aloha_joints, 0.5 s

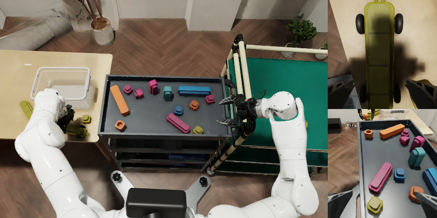R joints -37 -26 52 -77 32 16 86, 461 -253 300, 14 78 -61, 99 -15 4, 75. L joints -15 -54 86 -52 131 26 46, 457 472 72, 1 1 -100, 98 -20 1, 64. Camera 8 -3 1199, 45 0 -89, 4 -100 3
[-0.258, -0.937, 1.494, -0.904, 2.293, 0.450, 0.803, 0.85, -0.649, -0.454, 0.907, -1.346, 0.555, 0.282, 1.509, 1.00]

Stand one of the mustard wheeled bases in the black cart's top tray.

[-0.057, -0.960, 1.444, -0.754, 2.265, 0.486, 0.759, 0.81, -0.649, -0.454, 0.907, -1.346, 0.555, 0.282, 1.509, 1.00]
